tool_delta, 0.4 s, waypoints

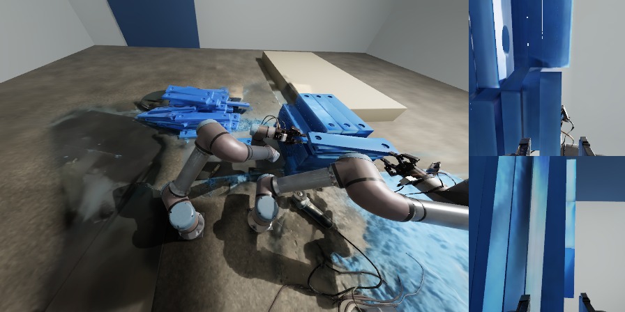R 885 534 468, -18 10 98, -4 -100 9, 48. L 438 534 592, 97 0 -24, 0 -100 0, 48. Camera 893, 3 77 64, 100 -4 0

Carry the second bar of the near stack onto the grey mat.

R508495502488502502501 L500496512500500500501
